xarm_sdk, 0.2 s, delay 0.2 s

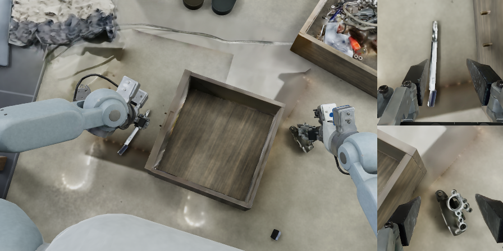R 510 -245 140, 44 22 -87, 46 -89 1, 65. L 386 243 118, 25 -5 -97, -19 -98 1, 44. Camera 108 6 1182, 27 8 -96, 29 -96 0
right.set_servo_cartesian([509.6, -245.1, 140.2, 179.5, -29.7, 27.5])
right.set_gripper_position(547)
left.set_servo_cartesian([386.2, 242.6, 118.3, 179.7, -15.0, -10.7])
left.set_gripper_position(369)

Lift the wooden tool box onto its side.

right.set_servo_cartesian([495.5, -213.3, 146.5, 180.7, -21.4, 15.9])
right.set_gripper_position(505)
left.set_servo_cartesian([430.5, 211.7, 135.0, 179.8, -12.8, -8.4])
left.set_gripper_position(379)
